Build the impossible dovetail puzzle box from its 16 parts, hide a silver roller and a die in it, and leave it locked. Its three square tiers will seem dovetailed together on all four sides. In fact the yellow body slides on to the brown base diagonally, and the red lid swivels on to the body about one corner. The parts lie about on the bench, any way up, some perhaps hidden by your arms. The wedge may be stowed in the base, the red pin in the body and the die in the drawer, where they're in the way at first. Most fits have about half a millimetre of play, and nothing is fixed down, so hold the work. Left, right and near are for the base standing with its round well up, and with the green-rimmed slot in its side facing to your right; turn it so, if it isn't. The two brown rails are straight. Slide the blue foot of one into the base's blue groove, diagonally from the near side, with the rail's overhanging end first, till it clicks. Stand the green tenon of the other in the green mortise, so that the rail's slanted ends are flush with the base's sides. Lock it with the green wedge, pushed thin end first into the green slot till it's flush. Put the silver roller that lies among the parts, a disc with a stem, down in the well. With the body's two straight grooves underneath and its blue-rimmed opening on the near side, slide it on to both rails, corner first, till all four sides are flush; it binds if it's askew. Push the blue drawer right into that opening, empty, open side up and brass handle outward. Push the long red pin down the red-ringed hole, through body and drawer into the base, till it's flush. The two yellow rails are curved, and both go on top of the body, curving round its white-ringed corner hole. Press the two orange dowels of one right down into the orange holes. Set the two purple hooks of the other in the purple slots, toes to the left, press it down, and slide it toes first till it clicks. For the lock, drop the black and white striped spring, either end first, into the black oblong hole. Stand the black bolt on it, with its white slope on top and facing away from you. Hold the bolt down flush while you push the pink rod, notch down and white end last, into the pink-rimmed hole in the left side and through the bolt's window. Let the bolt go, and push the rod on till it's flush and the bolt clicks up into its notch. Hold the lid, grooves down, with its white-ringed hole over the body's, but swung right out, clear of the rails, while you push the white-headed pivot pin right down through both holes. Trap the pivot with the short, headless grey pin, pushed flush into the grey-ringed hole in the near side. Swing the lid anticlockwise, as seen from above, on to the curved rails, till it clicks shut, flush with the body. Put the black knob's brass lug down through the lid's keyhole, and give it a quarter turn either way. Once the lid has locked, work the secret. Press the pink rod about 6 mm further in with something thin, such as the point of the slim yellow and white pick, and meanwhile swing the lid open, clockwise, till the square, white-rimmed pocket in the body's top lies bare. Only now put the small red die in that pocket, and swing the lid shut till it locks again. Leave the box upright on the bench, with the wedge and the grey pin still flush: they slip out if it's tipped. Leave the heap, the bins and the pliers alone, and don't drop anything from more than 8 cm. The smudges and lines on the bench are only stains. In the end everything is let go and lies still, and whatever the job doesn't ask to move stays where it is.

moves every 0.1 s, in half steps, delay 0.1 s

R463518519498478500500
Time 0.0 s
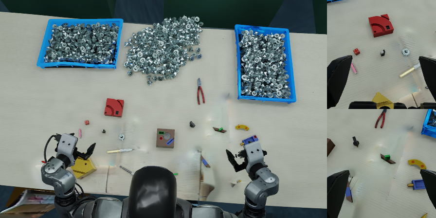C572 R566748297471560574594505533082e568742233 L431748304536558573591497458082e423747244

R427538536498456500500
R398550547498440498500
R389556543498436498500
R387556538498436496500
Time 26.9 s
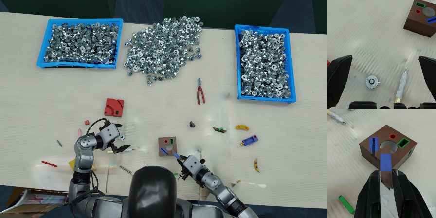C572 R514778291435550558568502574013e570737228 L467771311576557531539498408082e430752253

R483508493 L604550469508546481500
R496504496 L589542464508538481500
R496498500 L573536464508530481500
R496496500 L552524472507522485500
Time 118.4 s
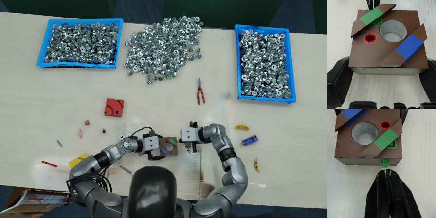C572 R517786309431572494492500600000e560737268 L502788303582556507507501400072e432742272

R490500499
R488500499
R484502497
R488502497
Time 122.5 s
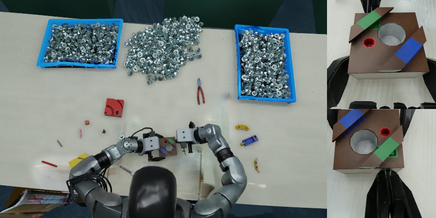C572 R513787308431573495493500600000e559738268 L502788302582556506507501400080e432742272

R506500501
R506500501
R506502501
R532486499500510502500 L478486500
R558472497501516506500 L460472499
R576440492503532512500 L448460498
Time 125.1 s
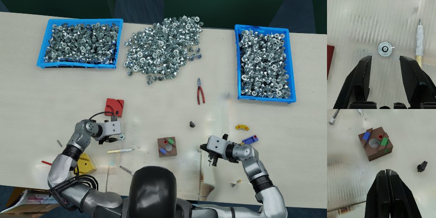C572 R534756297426563525532501595000e577711242 L455780314551586506509501400034e421725268

R508502501 L494496504
R508502501 L496496504
R508502501 L495496506
R508502501 L495496506
R508502501 L495496506
R508502503 L495496506
R508502503 L495496506
R508502501 L495496506
R508504501 L495496506
R508504499 L495496506
R508504501 L496498504
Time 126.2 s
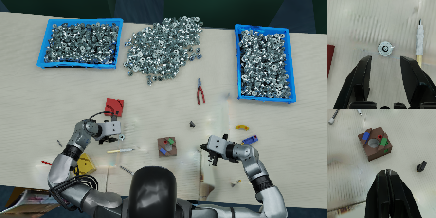C572 R534756298426563525532500595000e577711242 L454780314551586506510501400034e421725268

R508502501 L498498502
R508502501
R508504501
R508504501
R508504501
R508502501
R508502501
R506502501
R506502499
R506502499 L504516500500498498491
R506502499 L508526497502496498491
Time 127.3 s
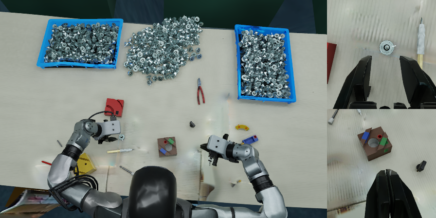C572 R535756298427563525533500595000e577711242 L454780314550586506510501401032e421725268

R504500502 L510532495502496498495
R504500502 L512528495
R506502501 L514524497
R506502501 L512522497
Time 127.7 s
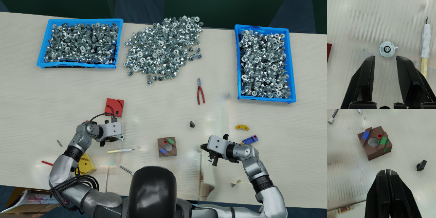C572 R535756298427563525533501595000e577711242 L455784314551586509513503401025e421727268

R504502502 L506518496
R504502502 L506516496
R504502502 L508516495
R506502499 L510518497
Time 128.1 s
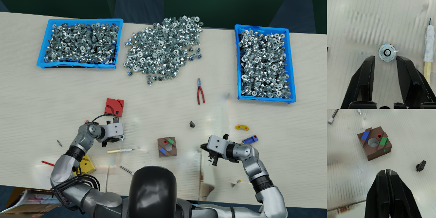C572 R535756298427563525533500595000e577711242 L456786315551586509513503401025e422728269

R504502500 L508516497
R504502500 L506512496
R504502502 L504508496
R506502501 L504506496
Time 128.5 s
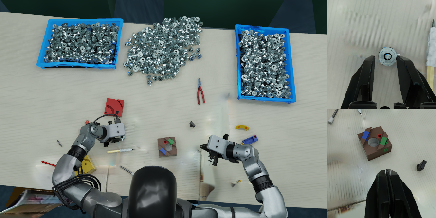C572 R535756298427563525533500595000e577711242 L457788315551586509513503401025e423729269

R506502501 L501506494
R506502499 L501506494
R506502499 L502506496
R504502500 L502504496
R504502500 L502504496
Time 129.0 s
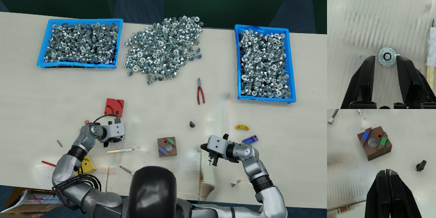C572 R535756298427563525533500595000e577711242 L457788315551586509513503401025e423729269

R504502502 L504504496
R506502501 L504504496
R506502501 L504504496
R506504499 L504504496
R506504499 L504504496
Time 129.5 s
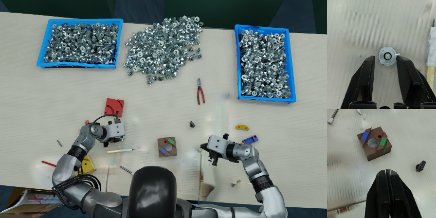C572 R535756298427563525533500595000e577711242 L457788315551586509513503401025e423729269

R506504499 L502502496
R506504499
R504502500
R504502500
R504502500
R504502500
R504502500
R504502502
R504500502
R504502502
R504502500
R504502500
R504502500 L502498500500500502500
R504502500 L502496500
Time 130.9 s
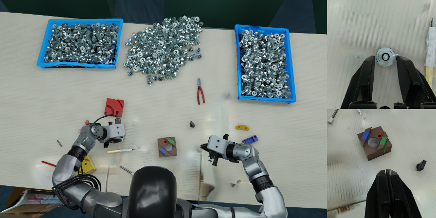C572 R535756298427563525533500594000e577711242 L458788314551586508512502401025e423729269

R504502500 L500496502498498504474
L500496504500498502474
R504500502 L500498502500498502487
R504500502 L502500500500500500495
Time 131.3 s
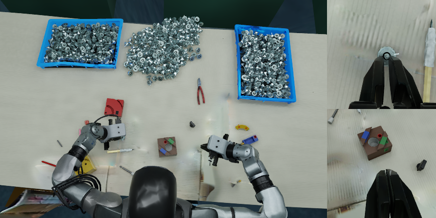C572 R535756298427563525533501594000e577711242 L458788314550586508513502401006e423729269

L500500502500500500495
L500500502500500500495
hold
hold
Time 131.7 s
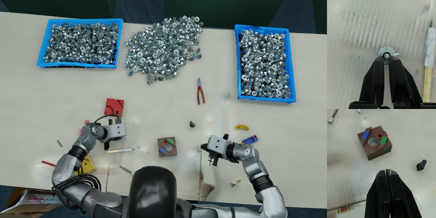C572 R535756298427564525533501594000e577711242 L458788314550586508513502401006e422729269

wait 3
L504476500
L506454499
L532448495500508498495
L557454491498516496495
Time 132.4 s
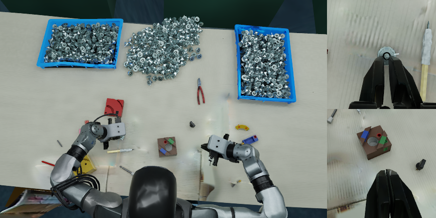C572 R535756298427564525533500594000e577711242 L458784314548587508512503401006e422727270

L575472486496524498495
L581482483496526500495
L573492482496524500495
L571492482496524502495
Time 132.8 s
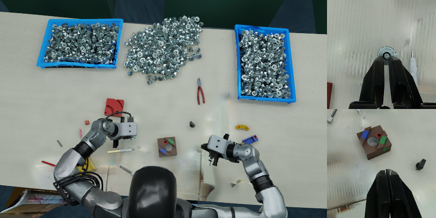C572 R535756298427564525533500594000e577711242 L471779312551586500499501400006e425727274

L573490482498526502495
L573488482498524504495
L569488480500524504495
L572486478500526504495e547512532
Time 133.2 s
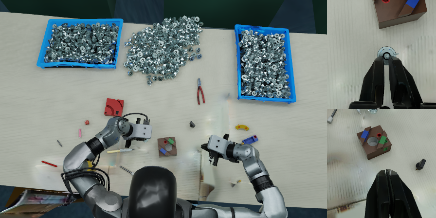C572 R535756298427564525533500594000e577711242 L484777309550586492484500401006e432728280

L570486478500526504495e549512530
L563484483502524504495
L551482490504520504495
L543488488502516506495
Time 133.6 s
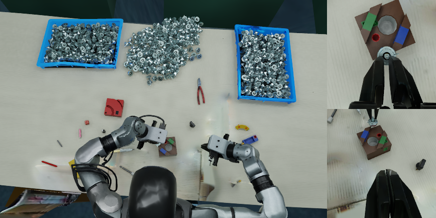C572 R535756298427564525533500594000e577711242 L496774305546587484469499405006e440730285

L535492489502514504495
L529492492502512504495
L518494496502508502495
L516498497502506502495
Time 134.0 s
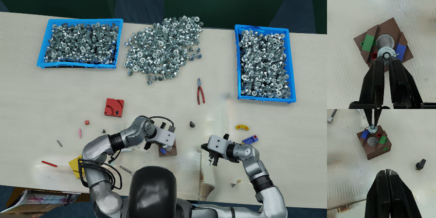C572 R535756298427564525533500594000e577711242 L502773303543588481461499408006e445729288

L514502497
L518500496502506500495
L516500499504506500495
L516498501504506500495
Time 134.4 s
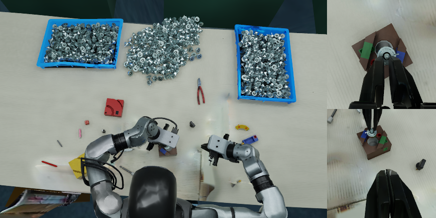C572 R535756298427564525533500594000e577711242 L504774302541589479459498409006e447729289

L516500499504506500495
L516498499
L510498501
L506496503
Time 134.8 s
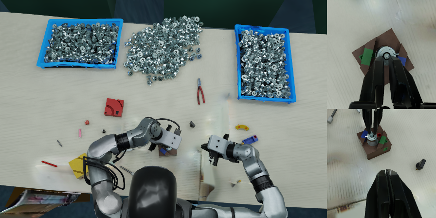C572 R535756298427564525533500594000e577711242 L506775301541589479457498410006e449730289

L504496504
L504494502
L504494502
L504494502
L504494502
L504494502
L504494502
L504494502
L504496502
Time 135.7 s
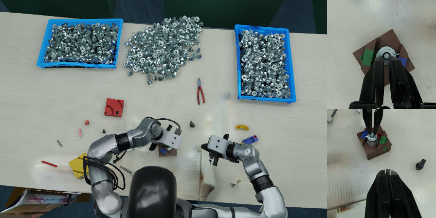C572 R535756298427564525533500594000e577711242 L507775302541589479457499410006e449730289

L502498502
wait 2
L500504500498498498495
L498510500498496496495
L498514500496494494495
L496514500496494494495
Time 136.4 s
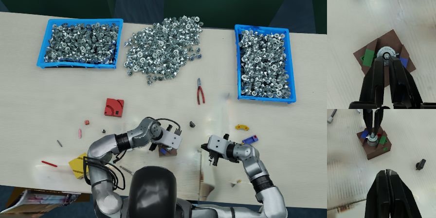C572 R535756298427564525533500594000e577711242 L507775302542589480457499410006e449730289

L498510500498496494495
L498510500498496494495
L498512500496494494495
L498510500496494496495
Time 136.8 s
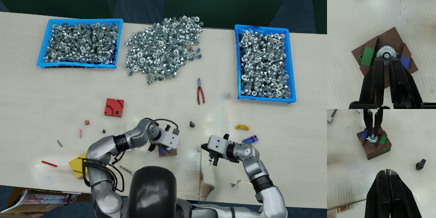C572 R535756298427564525533500594000e577711242 L506777302545587480459500409006e448732288

L498506500
hold
hold
hold
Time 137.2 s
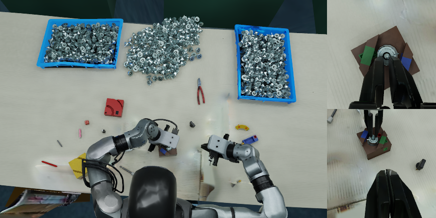C572 R535756298427564525533500594000e577711242 L506778302546587480461499408006e447733287

hold
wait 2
L500502500502500502495
L500506498504500504495
L500508498
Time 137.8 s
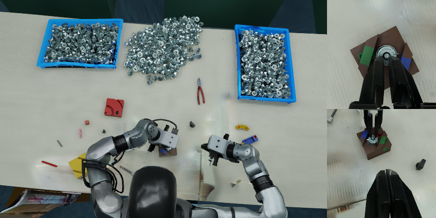C572 R535756298427564525533500594000e577711242 L506778302546587480462499407005e447733287

L500510496
L500510498
L500510498
L502512500
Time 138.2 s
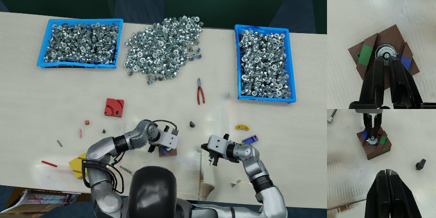C572 R535756298427564525533500594000e577711242 L506780302545587481462499407005e447733287

L502514500
L502514500
L500516500
L500516500
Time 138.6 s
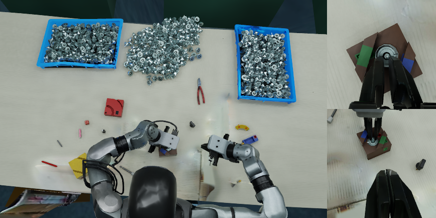C572 R535756298427564525533500594000e577711242 L506782302545587481462499407005e448734287

L500516498
L500510500
L498508500
L496508500
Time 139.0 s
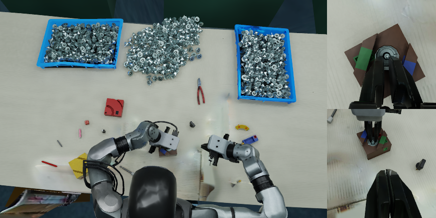C572 R535756298427564525533500594000e577711242 L507783302546587480461500408005e448735287

L496508500
L496508500
L496508500
L496508500
L500500500500500500495
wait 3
L500506500500500500507
L500510500
L500510500
L500508498
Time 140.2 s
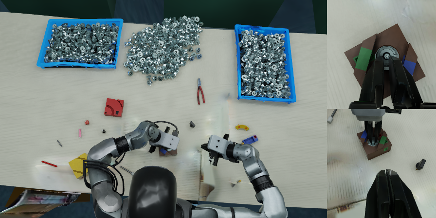C572 R535756298427564525533500594000e577711242 L507783302547586480461500408006e448735287

L498508498
L498508498
L498508498
L498508496
L498508496
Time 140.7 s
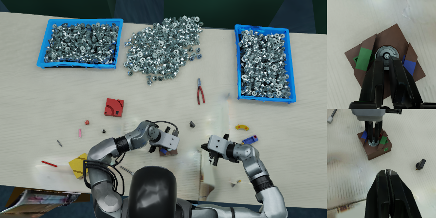C572 R535756298427564525533500594000e577711242 L507783302547586480460501408006e448735287

L498508496
L498508498
L498504496
L498498494
L496502496
L494504499
L496506502
L496508502
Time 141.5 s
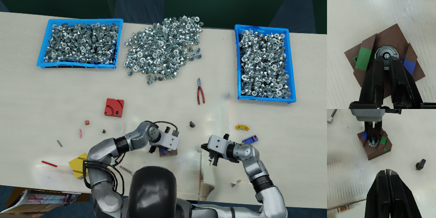C572 R535756298427564525533500594000e577711242 L507783302547586481461501408006e448735286

L498510502
L502512498
L500514496
L498516494
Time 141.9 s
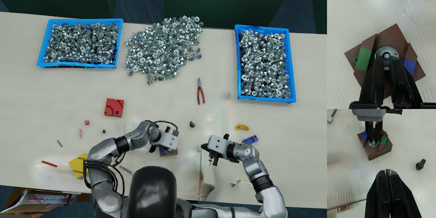C572 R535756298427564525533500594000e577711242 L507783302547586480460501408006e448735287

L494516495
L492518497
L494516497
L494516497
L496516496
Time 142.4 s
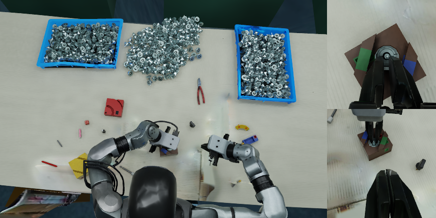C572 R535756298427564525533500594000e577711242 L507783302548586480460501408006e448736286

L496516496
L494516497
L494516495
L496516494
L496516494
L494516495
L494516495
L496508498
L498500500
L498500500498498504514
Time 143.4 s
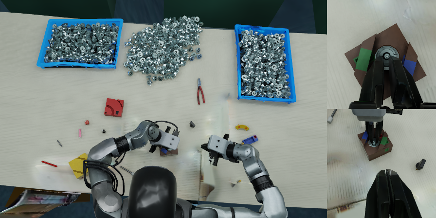C572 R535756298427564525533500594000e577711242 L508783302548586480460501408006e448736287

L498500500498498504505
L496502502
L494504501
L496502500
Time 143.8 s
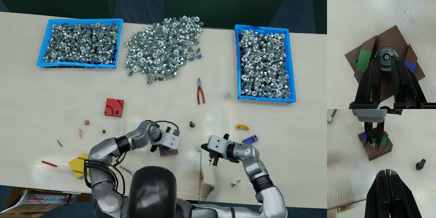C572 R535756298427564525533500594000e577711242 L508783302547586480460500408011e449735287

L496502500
L496504500
L496504500
L496502500
L496502500
L496502502
L496504502
L496502502
hold
hold
hold
L496502500
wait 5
L496476500
L496450498
L491426489485492483500
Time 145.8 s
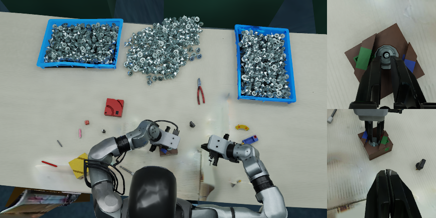C572 R535756298427564525533500594000e577711242 L506782303545588481463499407010e448735287

L492412479469484464500
L474418478460472451540
L464422479457466445540
L443440485465456445540
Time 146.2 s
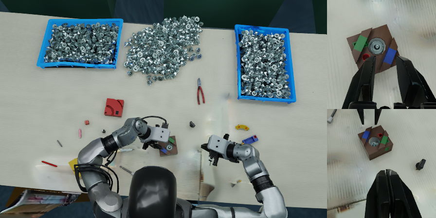C572 R535756298427564525533500594000e577711242 L500771301560576475477486404034e438733283

L431450490473452446538
L413468493486450457526
L407474498495452464510e435494395
L402478498504458476500e449482398
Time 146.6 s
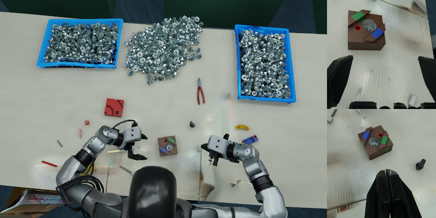C572 R535756298427564525533500594000e577711242 L483769298582555486504469405080e423734266

L398478499510460481500
L389478497515464491500
L389480493518466496500
L389476491520470502500
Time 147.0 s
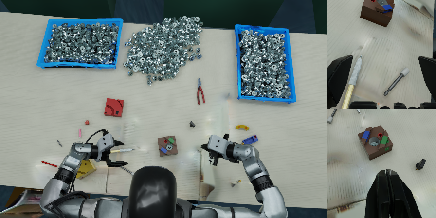C572 R535756298427564525533500594000e577711242 L462771293586551506527466410081e415728249

L387474491523472508500
L387474489525476514500
L384476486528478518500e505496435
L382484478526484524500e507508439
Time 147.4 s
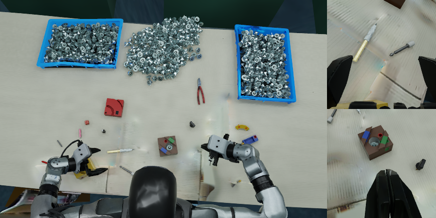C572 R535756298427564525533500594000e577711242 L442770288580555524544473414081e414721238

L377496468523488532500
L391510465517496535500
L407518468515498533500
L434518473510502525500
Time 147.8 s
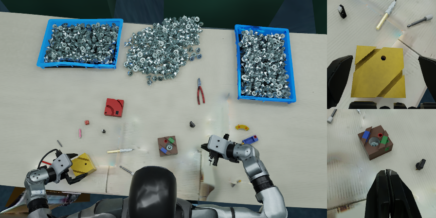C572 R535756298427564525533500594000e577711242 L423771284567564537553492416081e415723230

L452516476506502520500
L472510482503502512500
L483508485501500508500
L491504489
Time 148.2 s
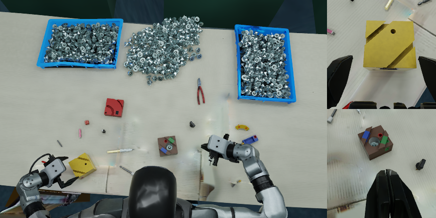C572 R535756298427564525533500594000e577711242 L415773281560569539553501415081e415725230

L495502490
L497500492
L499500492
L499500492
L499500492
L497500492
L497500492
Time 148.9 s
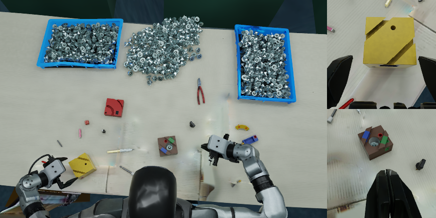C572 R535756298427564525533500594000e577711242 L415773281560570539553502416081e415725230

L500498496
hold
hold
hold
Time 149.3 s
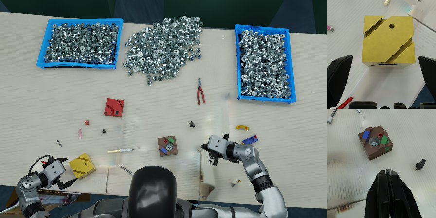C572 R535756298427564525533500594000e577711242 L414773280560570539553502416081e415724230

hold
hold
hold
hold
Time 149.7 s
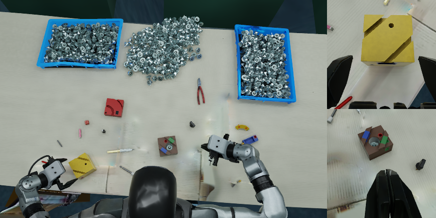C572 R535756298427564525533500594000e577711242 L414773280559570539553502415081e415724230

hold
hold
L512512505498500500500
L525526510496500500500
L531532509494500501500
